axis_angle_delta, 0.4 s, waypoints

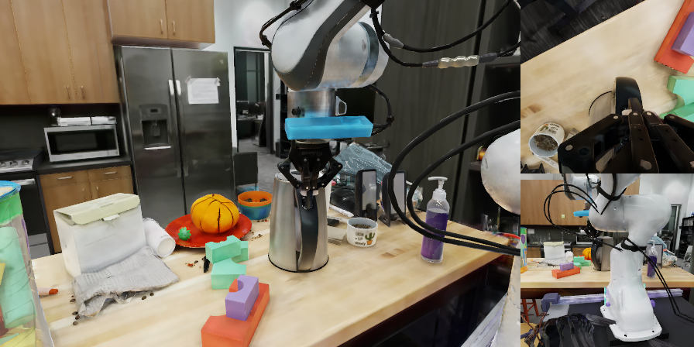R 364 88 197, 1 0 -100, 57 82 1, 0. Camera -25 515 408, 76 -60 -26, -62 -78 -2

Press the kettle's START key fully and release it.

position: -0.3 -0.1 0.2; rotation: -0.86 0.29 -0.42 0.5
